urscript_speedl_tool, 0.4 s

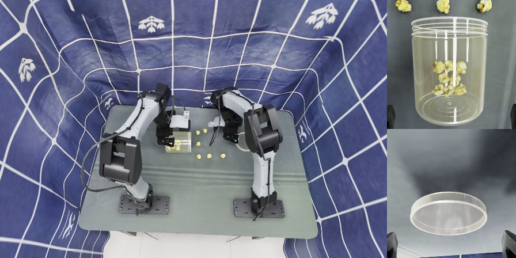R 215 890 503, 43 89 -13, 29 0 96, 90. L -79 819 458, 26 96 0, 2 0 -100, 98. Camera 947, 1 86 51, 100 -1 0

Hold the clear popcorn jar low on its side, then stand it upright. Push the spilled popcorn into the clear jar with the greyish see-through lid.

speedl(in_tool([0.020, 0.003, 0.057, 0.01, 0.03, 0.00]), a=5) # right
rq_move(1) # right
speedl(in_tool([0.006, -0.009, 0.061, 0.00, -0.02, 0.03]), a=5) # left
rq_move(0) # left
